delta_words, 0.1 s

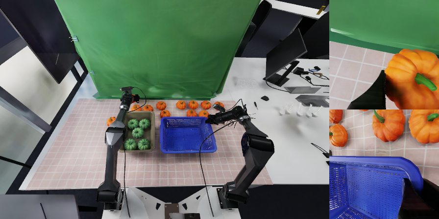R 324 760 500, -52 82 25, 85 53 2, 19. L -250 776 722, -13 73 67, 98 -1 21, 75. Camera 852, 2 78 62, 100 -3 0

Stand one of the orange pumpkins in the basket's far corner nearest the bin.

R close 5 L right 29 up 28 near 22 tipnear 1 ccw 1 close 6
